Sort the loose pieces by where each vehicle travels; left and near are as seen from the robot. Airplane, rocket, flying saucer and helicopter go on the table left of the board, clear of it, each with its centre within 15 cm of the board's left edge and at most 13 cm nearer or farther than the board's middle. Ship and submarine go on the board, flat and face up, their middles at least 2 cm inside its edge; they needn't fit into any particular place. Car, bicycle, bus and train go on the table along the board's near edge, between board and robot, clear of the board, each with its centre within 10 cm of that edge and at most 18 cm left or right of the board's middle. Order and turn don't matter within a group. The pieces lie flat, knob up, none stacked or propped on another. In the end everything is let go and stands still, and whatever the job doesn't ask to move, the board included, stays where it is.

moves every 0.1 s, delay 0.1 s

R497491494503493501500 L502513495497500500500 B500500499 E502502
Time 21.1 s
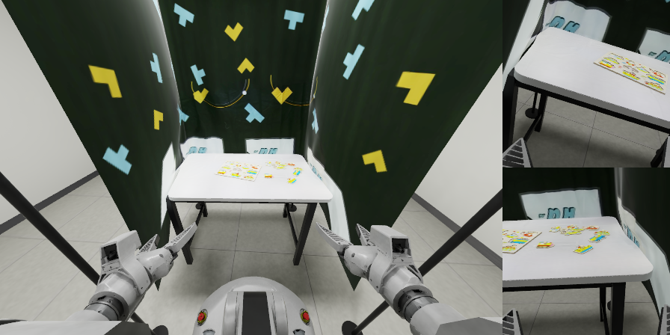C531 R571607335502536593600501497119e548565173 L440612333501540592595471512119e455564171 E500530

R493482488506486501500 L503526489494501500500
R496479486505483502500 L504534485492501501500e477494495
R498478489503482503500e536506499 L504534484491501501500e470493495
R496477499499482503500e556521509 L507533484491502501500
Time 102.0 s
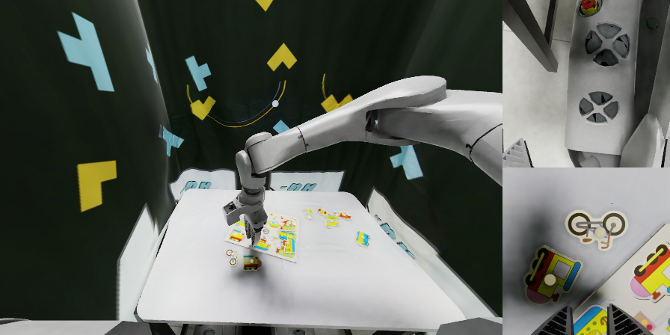C531 R502637341500600500451501587030e574524324 L451691249501597524599496513119e436554167 E500530

R523499509
R523498509500502500500
R530499511
R535499513500502500500e530500489
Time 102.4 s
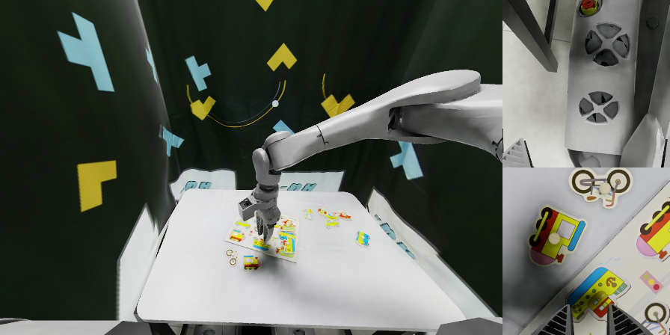C531 R513637345500600499453501588030e584522322 L451691249501597524599496513119e436554167 E500530

R522498509e521503492
R523500507500502501500
R529501509
R535499512500502500500
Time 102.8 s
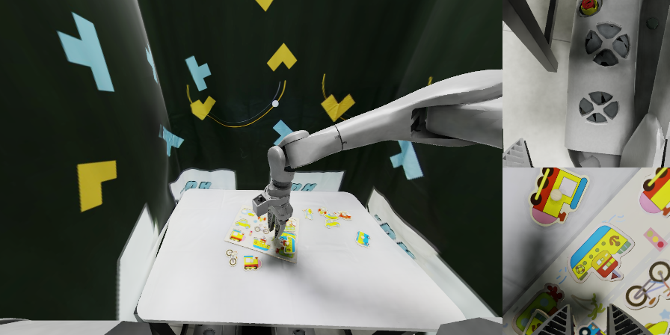C531 R524637349500600500454500589030e593522318 L451691249501597524599496513119e436554167 E500530

R522498509
R522498510500502500500
R530499512
R535499515501503500500
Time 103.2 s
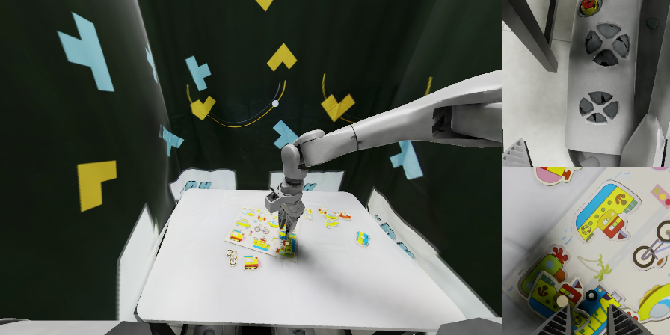C531 R535637353500600499455501589030e601521314 L451691249501597524599496513119e436554167 E500530

R523498511
R523498510e515504489
R530499512500501501500e517505486
R535501512499503501500
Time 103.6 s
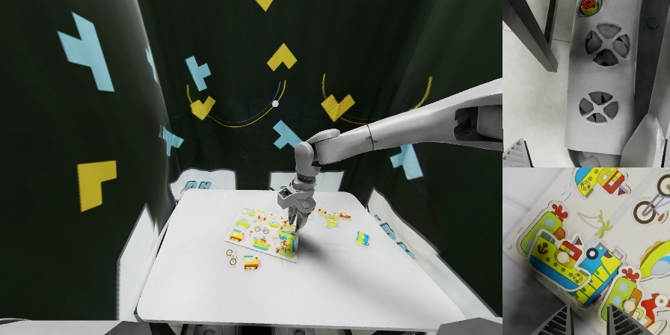C531 R546637357501600500457500590030e607521309 L451691249501597524599496513119e436554167 E500530

R524500509
R524499511
R530499512500502500500
R535499514
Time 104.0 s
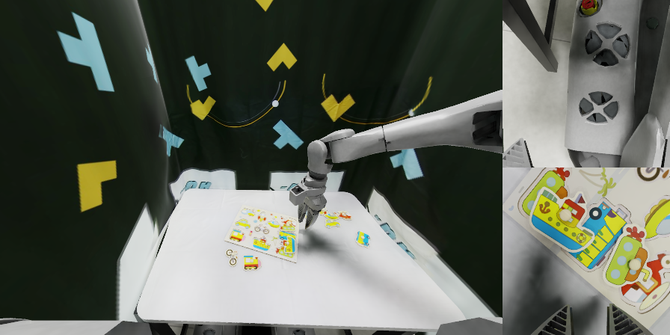C531 R557637361500600499459501591030e612522305 L451691249501597524599496513119e436554167 E500530

R524499510
R524499510
R530499512501502500500
R536500514
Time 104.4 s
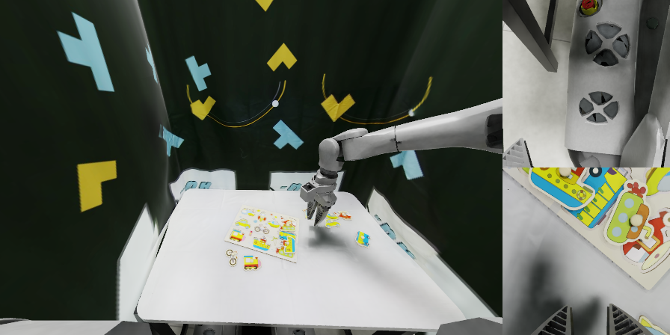C531 R568637365500600500460500592030e615523301 L451691249501597524599496513119e436554167 E500530

R525500509
R524500509500502500500
R529501510e502498497
R531502510500502500500e502498498
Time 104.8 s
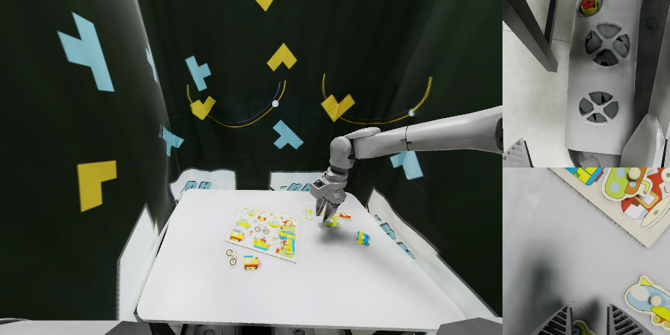C531 R580637369500600500462500592030e617523299 L451691249501597524599496513119e436554167 E500530

R522499512
R516502510
R514506506
R512507504500501500500
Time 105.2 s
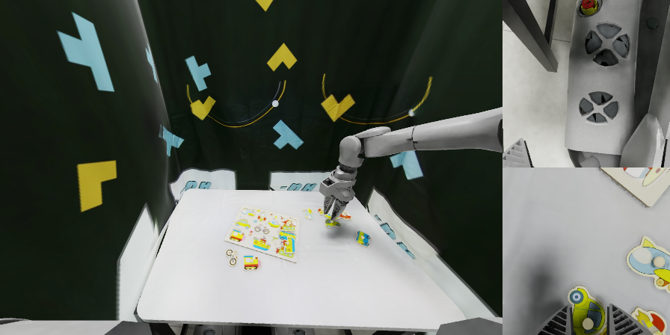C531 R589637373500600500463500593030e618523298 L451691249501597524599496513119e436554167 E500530

R510506504
R508505503
R504504502
R502504502e497495504
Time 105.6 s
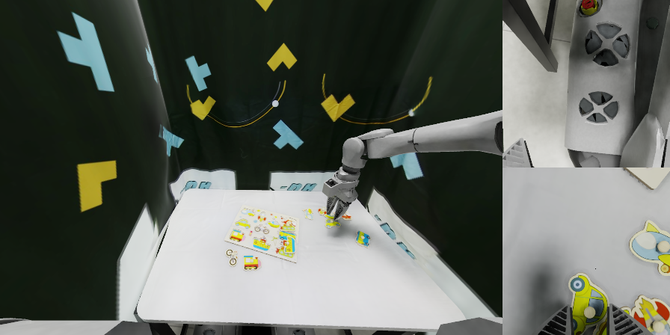C531 R592639374500600500464500593030e618524298 L451691249501597524599496513119e436554167 E500530

R502506502e497495504
R499502506
R499503504
R500505502
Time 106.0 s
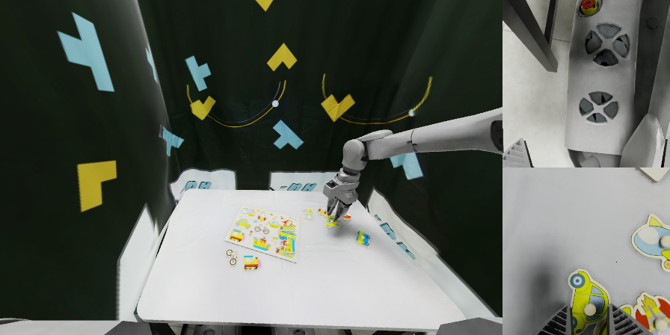C531 R594641374501600500463500593030e617524299 L451691249501597524599496513119e436554167 E500530

R499505501
R498503500
R498502500
R498501501
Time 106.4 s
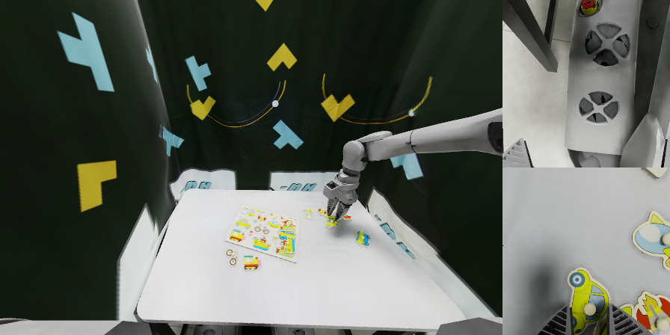C531 R594642375501600500463500593030e617524299 L451691249501597524599496513119e436554167 E500530

R498501500
R498501500
R498501500
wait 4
R501505501
R503509501
R503510501
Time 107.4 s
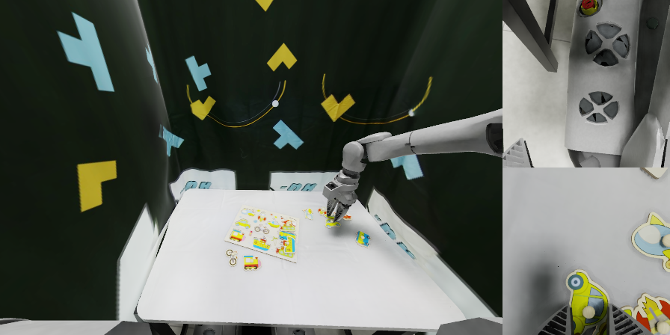C531 R594643375500600500464500593030e617525299 L451691249501597524599496513119e436554167 E500530

R502508501
R502506501
R501504501
R501503501
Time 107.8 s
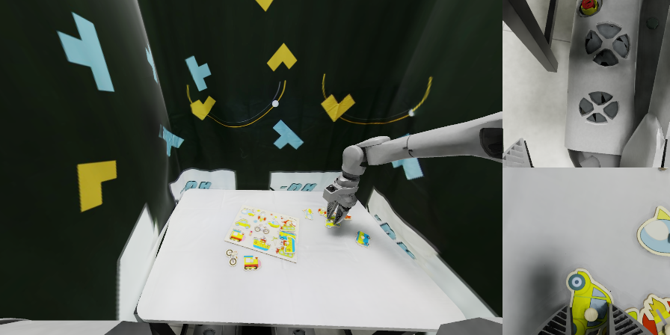C531 R595647375500600500464500593030e616526300 L451691249501597524599496513119e436554167 E500530

R500504502
R500505502
R500504502
R500501502
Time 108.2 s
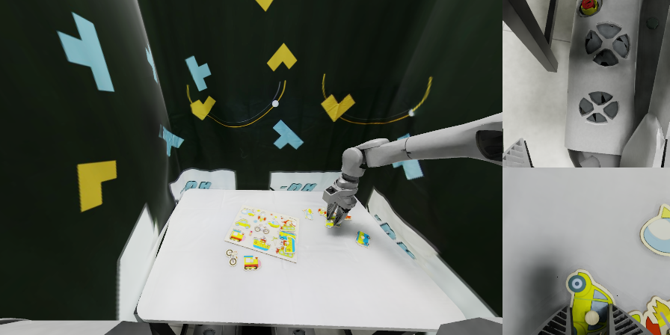C531 R595649374500600500464500593030e616527300 L451691249501597524599496513119e436554167 E500530

R500499502
R500499502
R500499502
R499499502
R500499502
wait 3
R500500501500501500477
R500500500500501500477
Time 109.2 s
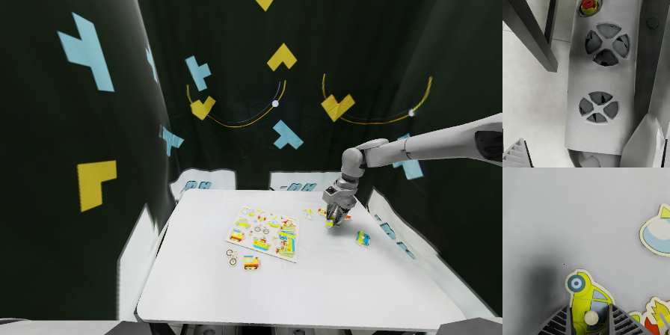C531 R595649375500600500464500593022e616527300 L451691249501597524599496513119e436554167 E500530

R500500500500501500493
hold
hold
hold
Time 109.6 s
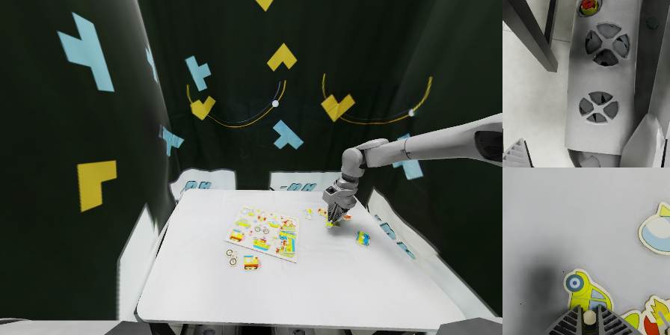C531 R595649375500600500464500593011e616527300 L451691249501597524599496513119e436554167 E500530

R499495499
R499490500
R501481500
R501476499
R501484500
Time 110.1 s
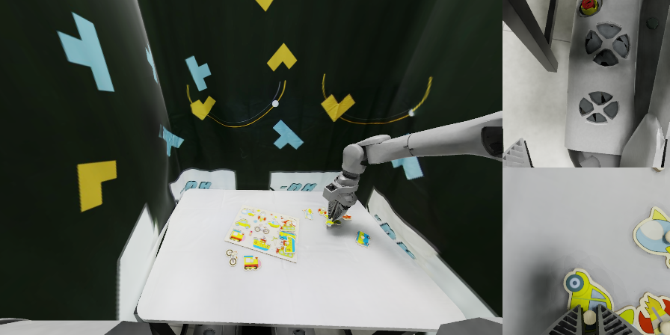C531 R594644375500600500464500593011e617526300 L451691249501597524599496513119e436554167 E500530

R502495499
R502500497
R502500497
R503500498
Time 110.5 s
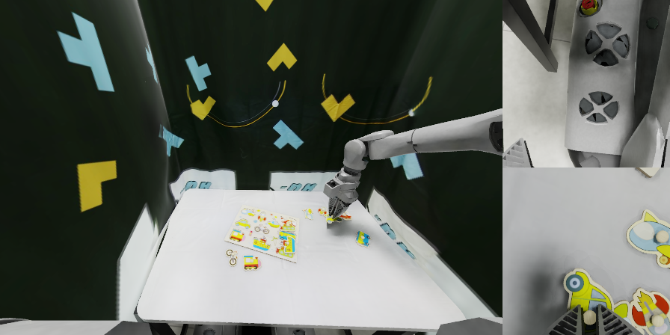C531 R594641376500600501464499593011e617524299 L451691249501597524599496513119e436554167 E500530

R503501497
R502501499
R501500499
hold
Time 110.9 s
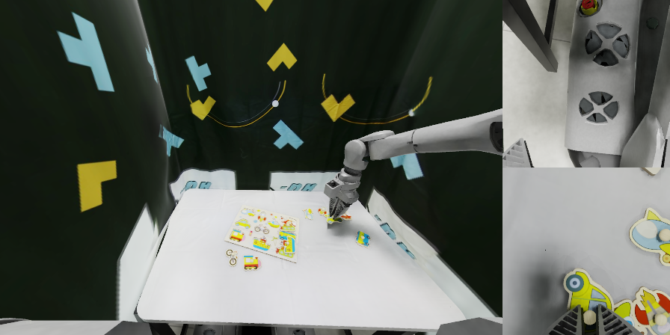C531 R595641375500600500465500594011e617524299 L451691249501597524599496513119e436554167 E500530

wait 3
R489500489499499500490
R478500479499498500490
R474498476
R483498486
R484498487502498500490
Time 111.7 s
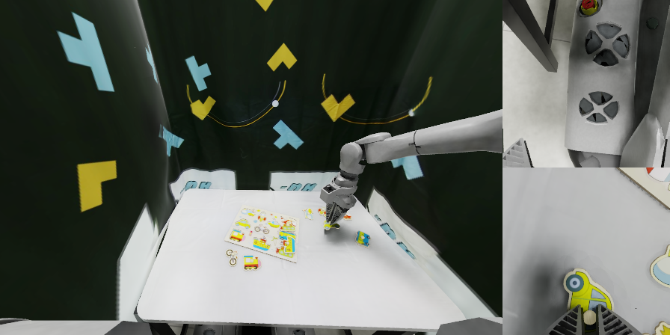C531 R587641366500600498463502593011e619522296 L451691249501597524599496513119e436554167 E500530

R479499482
R474498478501498500490
R483498487
R483498486
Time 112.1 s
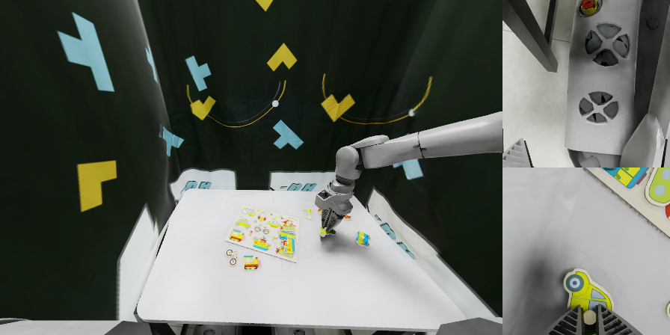C531 R579641358500600499461501592011e621520294 L451691249501597524599496513119e436554167 E500530

R479499481501498500490
R474499476
R482499486
R482499485501499500490
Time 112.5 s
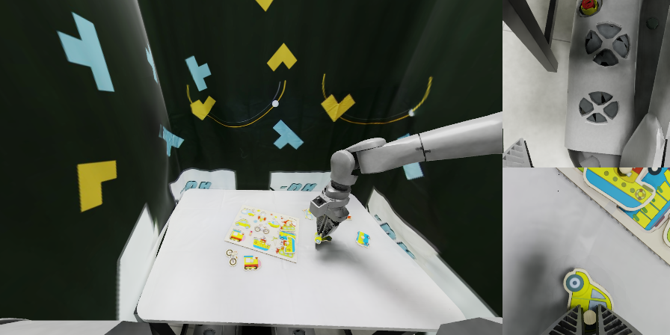C531 R571641350500600499459501591011e621519293 L451691249501597524599496513119e436554167 E500530

R477499480
R473498475501498500490
R482498485
R480498487501498500490
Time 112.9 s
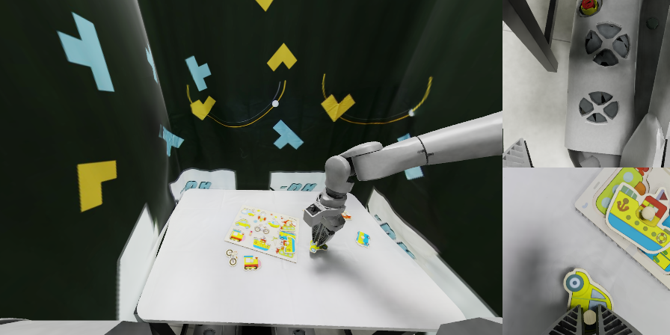C531 R563641341500600499458501591011e621518294 L451691249501597524599496513119e436554167 E500530

R475498483
R472499476500497500490e495506508
R482500484e497507505
R483502482
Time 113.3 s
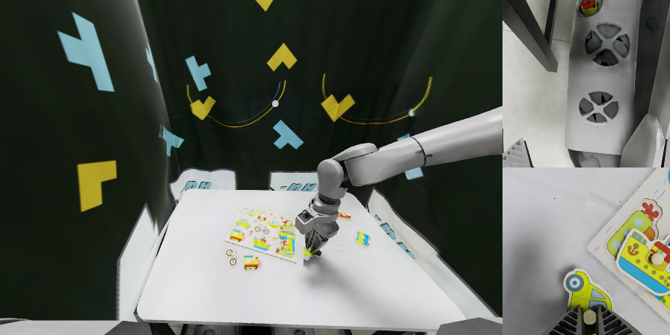C531 R554640334500600499456501590011e619519297 L451691249501597524599496513119e436554167 E500530

R477500480501498500490
R472500474
R481500482
R484504484500498500490
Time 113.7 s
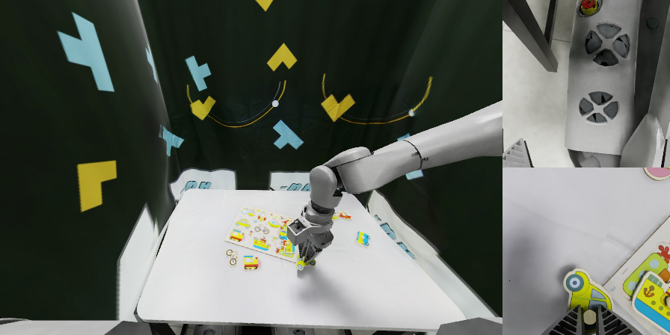C531 R546640325500600499454501589011e615521301 L451691249501597524599496513119e436554167 E500530

R482505485
R482506484
R487505487
R491507491
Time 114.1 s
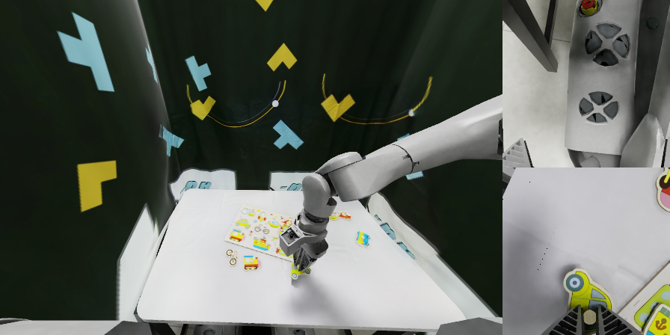C531 R540641319500600499453501588011e612523305 L451691249501597524599496513119e436554167 E500530

R493509495
R494509497
R495508498
R496506500
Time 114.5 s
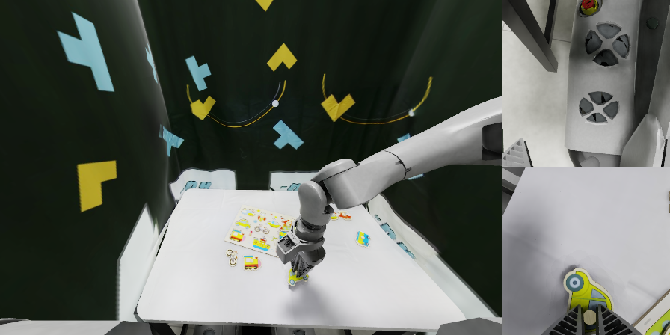C531 R538644316500600499453501588011e610527307 L451691249501597524599496513119e436554167 E500530

R497505502
R497505503
R498506503
R498506503
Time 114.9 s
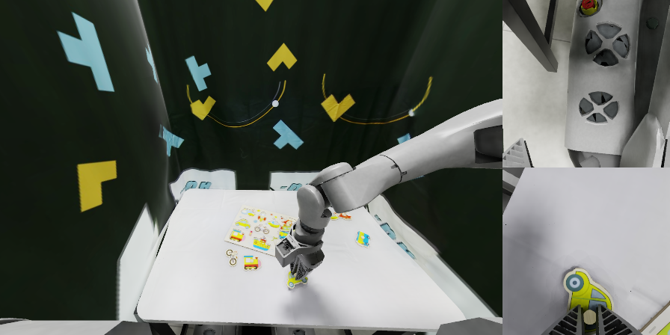C531 R537647316500600499453501588011e609528308 L451691249501597524599496513119e436554167 E500530

R499504504
R499502504e498496502
R499501504e498496502
R497499504
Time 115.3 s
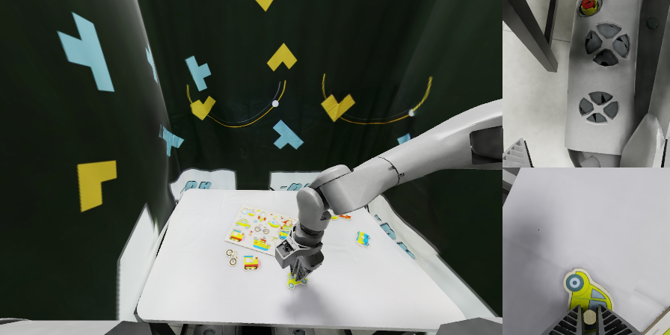C531 R538648316500600499453501588011e608529308 L451691249501597524599496513119e436554167 E500530

R498500503
R498500503
R498500503
R499500502
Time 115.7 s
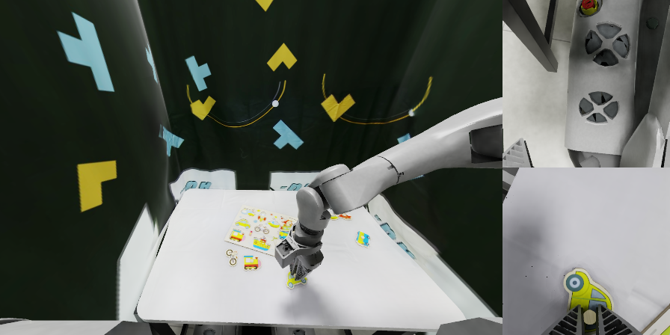C531 R537648316500600499453501588011e608528308 L451691249501597524599496513119e436554167 E500530

hold
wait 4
R500500500500499500520
R499500500500499500520
R500500499500500500517
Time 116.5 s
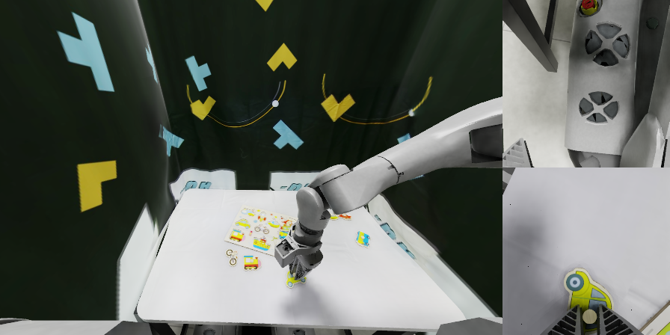C531 R537648317500600500452500588020e608528308 L451691249501597524599496513119e436554167 E500530

hold
hold
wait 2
R502488501500502500500
R504476502500503499500
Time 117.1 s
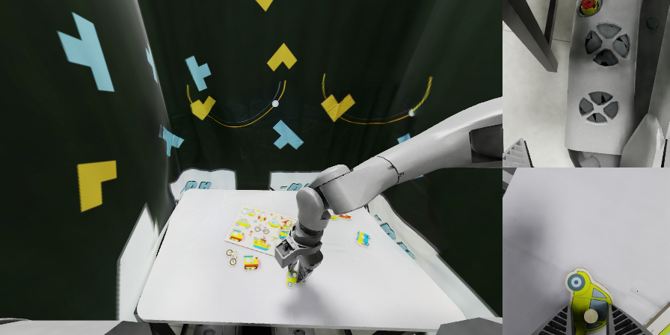C531 R537647316500600500453500588029e609527308 L451691249501597524599496513119e436554167 E500530

R512474507500508498500
R517477510500513498500
R523484511500515498500
R526489512500514498500
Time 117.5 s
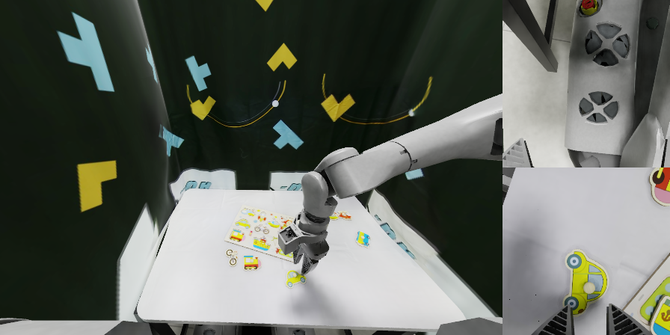C531 R542639319502600499464501593029e611524305 L451691249501597524599496513119e436554167 E500530

R528494513499515498500e511492487
R529497513499515498500e510492489
R527497517500514498500
R527498515500515498500
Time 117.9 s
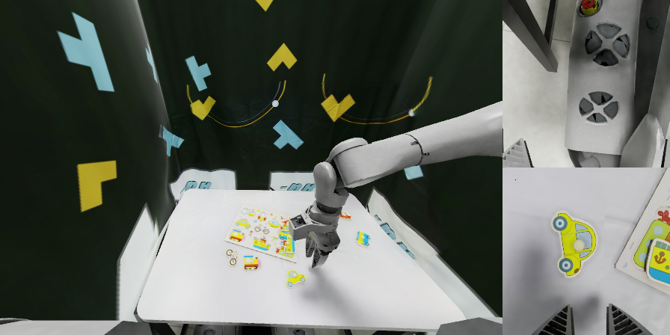C531 R552637323504600498483503599029e616522301 L451691249501597524599496513119e436554167 E500530

R529500512499515497500
R529500512499515498500
R528500512499515498500
R529500511499515498500e505495493
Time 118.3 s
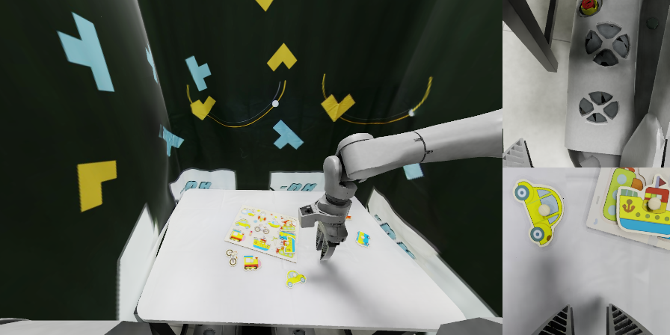C531 R563636329507600496503504600029e619523297 L451691249501597524599496513119e436554167 E500530

R529500511499515498500e503493495
R527498517501514498500
R526498516500514498500
R528500512499515498500
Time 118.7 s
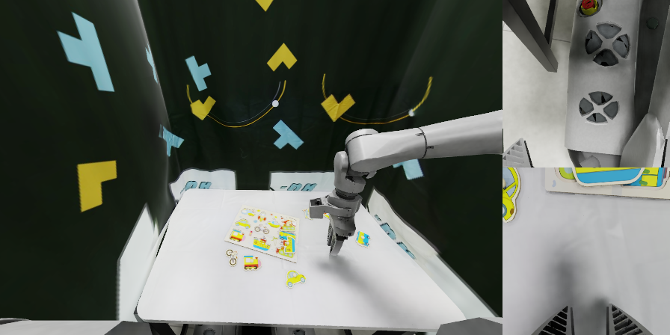C531 R574636334508599494523504597029e621522294 L451691249501597524599496513119e436554167 E500530

R528500511499515498500
R527500511499515498500e500494500
R527500511499515498500e498492502
R527497518501514497500
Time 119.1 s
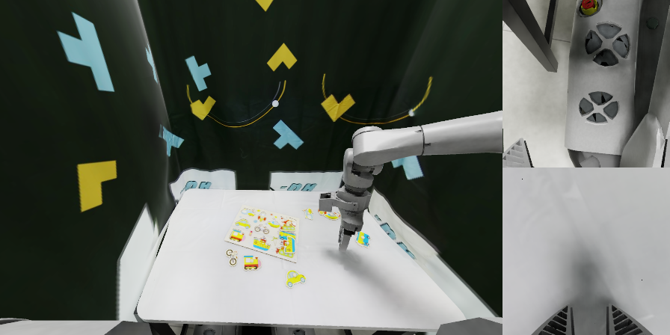C531 R585637337510599490543505590029e621522294 L451691249501597524599496513119e436554167 E500530

R526498516500514498500
R527500513500514498500
R527500511499514498500
R528500511499514498500e495493507
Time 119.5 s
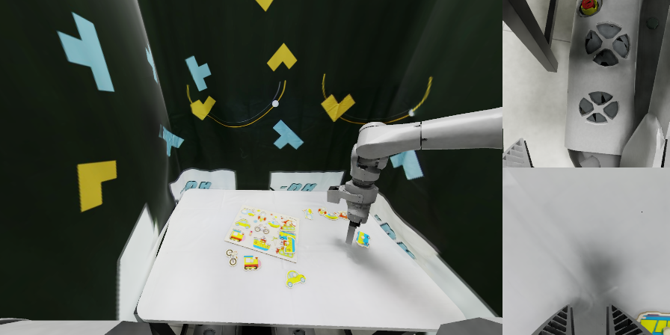C531 R596636344511599488560503580029e620521295 L451691249501597524599496513119e436554167 E500530

R526500511499515498500e493491509
R526497520501514498500
R527499518501513498500
R525503511499513498500
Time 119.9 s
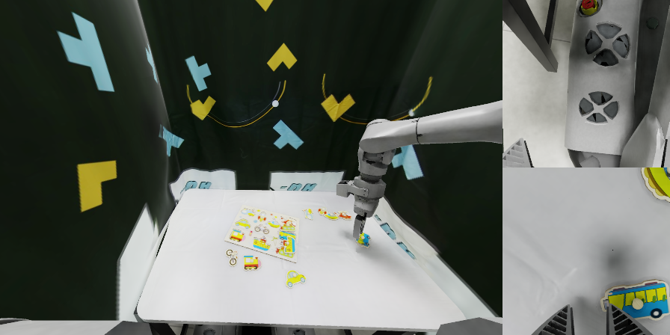C531 R607636349511598485575501566029e618520297 L451691249501597524599496513119e436554167 E500530

R514503506499509499500e493495509
R511503505499506499500e493493508
R513501512501505499500
R511503510501505499500
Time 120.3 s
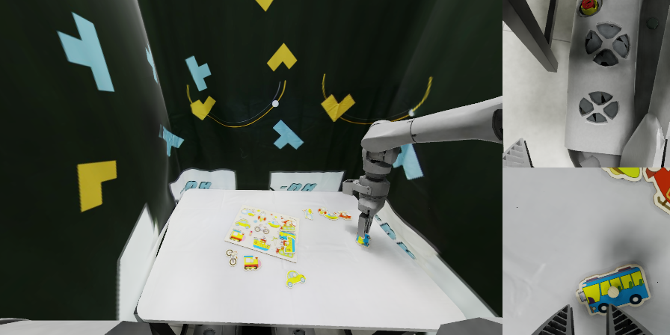C531 R614637352511598483583500556029e616520300 L451691249501597524599496513119e436554167 E500530

R509505504500505500500
R505504503e495494505
R502504503e495492505
R503501510
